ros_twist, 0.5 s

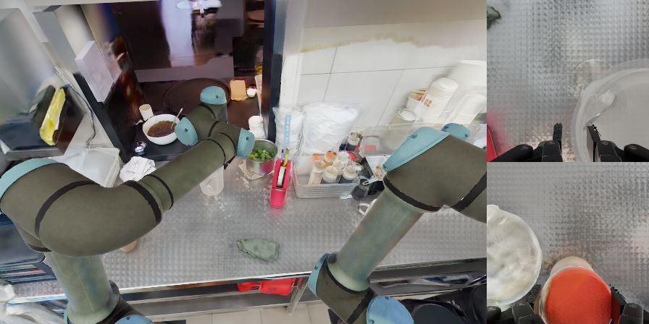R 475 -671 81, 0 0 -100, -17 99 0, 65. L 567 92 206, 0 0 -100, 50 86 0, 26. Camera -93 33 951, 66 -2 -75, -6 -100 -2

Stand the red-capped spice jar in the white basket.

right_twist: {linear: {x: -0.001, y: 0.000, z: 0.079}, angular: {x: 0.00, y: 0.00, z: 0.04}}
right_gripper: {position: 0.025}
left_twist: {linear: {x: -0.006, y: 0.005, z: 0.070}, angular: {x: -0.01, y: -0.04, z: 0.02}}
left_gripper: {position: 0.031}
